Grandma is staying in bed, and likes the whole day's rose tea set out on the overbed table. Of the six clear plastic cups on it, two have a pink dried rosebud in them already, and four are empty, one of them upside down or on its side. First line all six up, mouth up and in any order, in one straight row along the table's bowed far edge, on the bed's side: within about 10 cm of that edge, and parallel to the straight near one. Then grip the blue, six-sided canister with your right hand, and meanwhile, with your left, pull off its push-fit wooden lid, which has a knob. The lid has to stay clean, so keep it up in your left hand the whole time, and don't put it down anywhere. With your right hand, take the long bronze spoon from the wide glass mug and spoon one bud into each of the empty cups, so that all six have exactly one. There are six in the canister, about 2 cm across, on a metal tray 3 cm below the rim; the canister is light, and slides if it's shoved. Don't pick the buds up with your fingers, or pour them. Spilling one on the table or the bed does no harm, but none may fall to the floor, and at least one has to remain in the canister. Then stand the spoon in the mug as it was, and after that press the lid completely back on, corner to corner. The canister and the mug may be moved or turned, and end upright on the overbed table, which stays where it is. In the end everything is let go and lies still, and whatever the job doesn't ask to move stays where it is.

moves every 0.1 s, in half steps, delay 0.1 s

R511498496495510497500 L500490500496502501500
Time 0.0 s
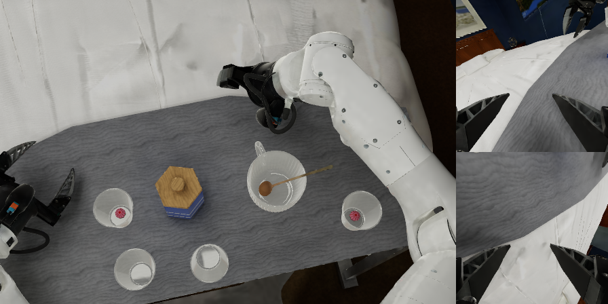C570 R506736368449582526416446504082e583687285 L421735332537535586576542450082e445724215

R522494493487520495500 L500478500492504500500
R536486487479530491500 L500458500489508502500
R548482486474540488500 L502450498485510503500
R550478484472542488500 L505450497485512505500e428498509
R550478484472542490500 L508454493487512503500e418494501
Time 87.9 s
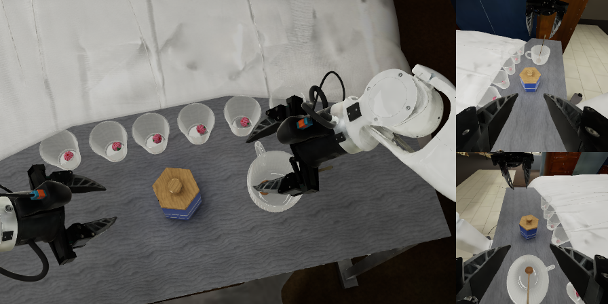C570 R513706319427567490486500599081e607648264 L451703300567569529541499409049e375628219

L462464488
L479482493
L492494500
hold
hold
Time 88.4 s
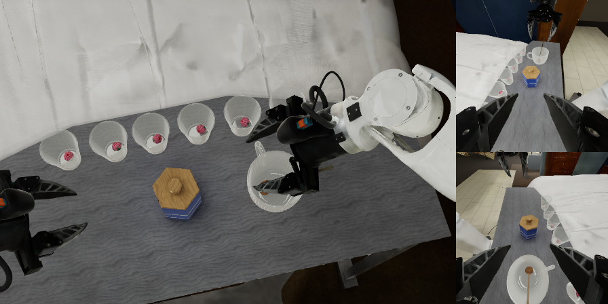C570 R513706319427567490486500599081e607648264 L446699299567568531541501409049e374633207

hold
hold
hold
hold
hold
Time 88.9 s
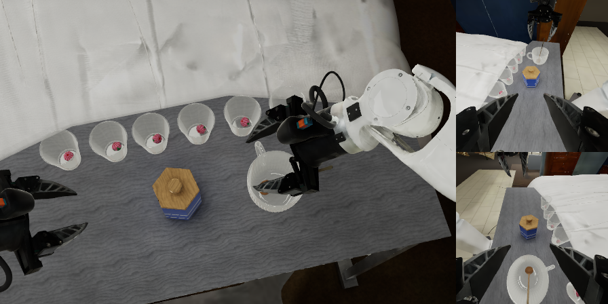C570 R513706319427567490486500599081e607648264 L446698299567567531541501409049e374633207

hold
hold
hold
hold
hold
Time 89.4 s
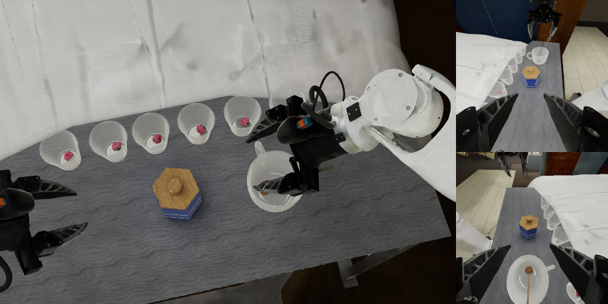C570 R513706319427567490486500599081e607648264 L446698298567567531541501409049e374633207

done
